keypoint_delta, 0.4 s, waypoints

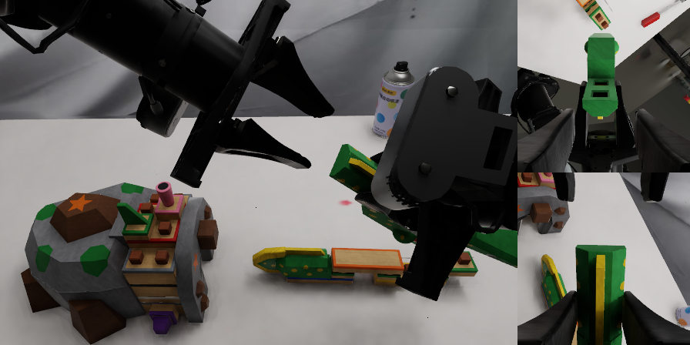R 98 222 222, -44 62 65, 44 -49 76, 32. L 28 174 235, 78 62 -5, 44 -50 75, 44. Camera 471, -3 68 73, 100 5 0

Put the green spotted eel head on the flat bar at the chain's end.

R535521565588554462562570453 L500500500497502497501498504
